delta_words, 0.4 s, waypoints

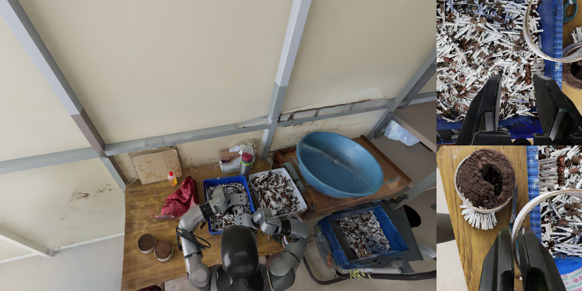R 125 964 344, -37 93 -3, -6 1 100, 4. L 65 930 427, 34 94 2, 6 0 -100, 28. Camera 1079, 0 74 68, 100 0 0

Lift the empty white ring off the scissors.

R left 43 down 7 away 7 tipright 2 close 4 L down 1 tipaway 0 close 1
